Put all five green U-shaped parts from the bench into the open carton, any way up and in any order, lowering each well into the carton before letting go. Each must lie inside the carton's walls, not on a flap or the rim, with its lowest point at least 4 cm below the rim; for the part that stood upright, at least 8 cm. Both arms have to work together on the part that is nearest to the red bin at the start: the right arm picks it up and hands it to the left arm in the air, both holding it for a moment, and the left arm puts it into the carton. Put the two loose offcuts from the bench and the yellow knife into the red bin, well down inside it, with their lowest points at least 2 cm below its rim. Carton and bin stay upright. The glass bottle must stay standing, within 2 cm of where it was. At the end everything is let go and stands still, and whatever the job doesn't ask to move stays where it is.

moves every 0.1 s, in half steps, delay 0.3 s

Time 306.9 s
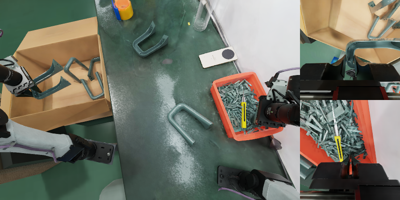C573 R590642272508595529598498481004 L362635300480597510579510560027

R495486522512496501500 L447570509497522482490
R495476518512496503500 L457584507499524482490
R495466516512496501500 L466592506501524484490
R495436510512496501500 L476602506503524484490
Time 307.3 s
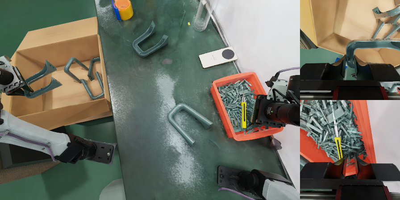C573 R590642273508595530598498481026 L348639303483598509583509555027

R494408504512496501500 L475604512507524488490
R494396500512498503500 L479608517509526491490
R493402492508496503500 L483610515510526493490
R491428485 L493616512509526491490
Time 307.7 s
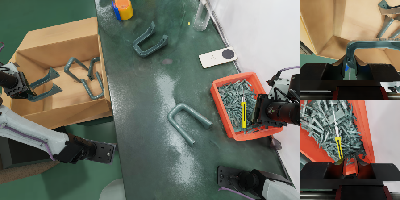C573 R590639273508595531598498481026 L343651302490599506587506548027

R489448483 L502622504509524489490
R491466485 L508628499507524488490
R492474494504496502500 L512630497507522488490
R494476500508496503500 L510628497507522488490
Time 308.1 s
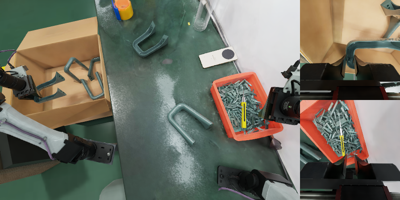C573 R590627274508594534598498481026 L339663304490599509592506539027

R494476504510496503500 L510626499507520488490
R496476506512496503500 L510620499509518491490
R494476508512496501500 L512610497509514491490
R494476508512496501500 L514596497509512491490
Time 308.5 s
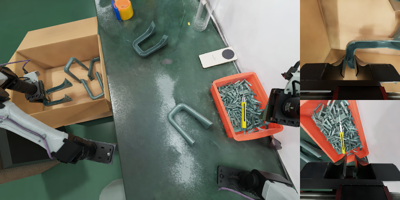C573 R590626272508595531598498481026 L339678304493599509595504531027

R494476506510496503500 L514586495507510490490
R496478506510496503500 L516576493507508490490
R496476506510496503500 L516568493507506490490
R494476508510496503500 L516560495507506490490
